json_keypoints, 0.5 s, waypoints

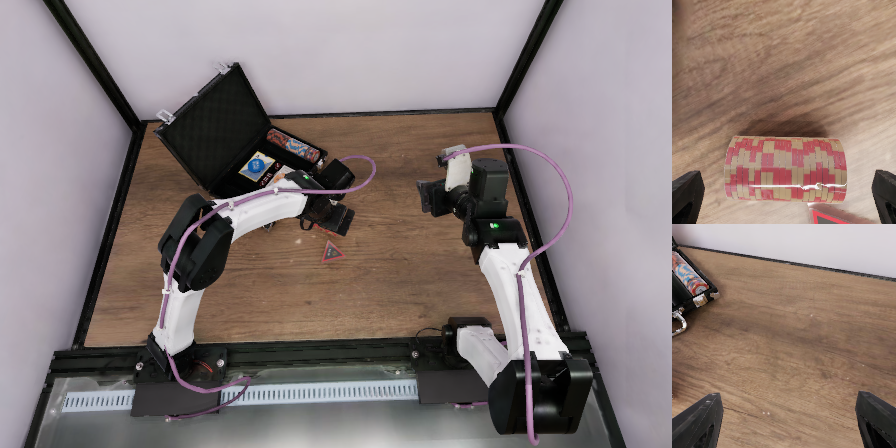R 322 -271 232, 83 23 -52, 26 -96 0, 70. L 340 -31 56, 30 -14 -94, -44 -90 -1, 88. Camera -162 -44 923, 49 -1 -87, -4 -100 -1
{"right": {"points": [223.0, -297.9, 293.5, 310.4, -227.6, 231.6, 334.0, -313.9, 231.5]}, "left": {"points": [304.0, -14.3, 169.2, 316.4, -79.8, 55.7, 364.0, 17.4, 56.4]}}

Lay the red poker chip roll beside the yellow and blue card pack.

{"right": {"points": [222.2, -297.3, 293.1, 309.4, -226.7, 231.2, 333.3, -313.3, 231.2]}, "left": {"points": [303.8, -10.6, 143.5, 313.1, -77.2, 30.3, 363.5, 19.0, 29.9]}}
